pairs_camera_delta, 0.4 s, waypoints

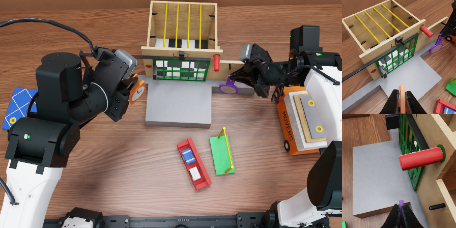R 171 -100 779, -79 -2 61, 27 -91 32, 4. L -84 -71 616, 55 -41 72, 76 62 -22, 4. Camera 893, 0 -33 -94

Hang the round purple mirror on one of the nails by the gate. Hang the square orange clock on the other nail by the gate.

R: position x=+0 y=-9 z=+2 rotation rx=+1.0 ry=-3.0 rz=-0.3 grip=-4 | L: position x=+0 y=+7 z=+2 rotation rx=+0.1 ry=+0.6 rz=+1.3 grip=-4
